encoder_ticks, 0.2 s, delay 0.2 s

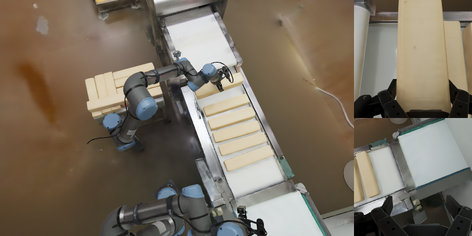R joints -113 -57 -99 -88 81 14, 235 -596 504, 34 -32 -88, -65 -76 2, 88. L joints -96 -121 -82 -42 84 11, 762 67 189, 41 -14 -90, -33 -95 0, 78. Camera 107 -262 1493, 19 24 -95, 78 -62 0
758,1397,926,1050,2973,2205,88,958,671,1115,1574,3007,2174,78

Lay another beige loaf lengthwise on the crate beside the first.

758,1397,926,1050,2973,2205,88,1050,856,896,1591,2954,2261,78
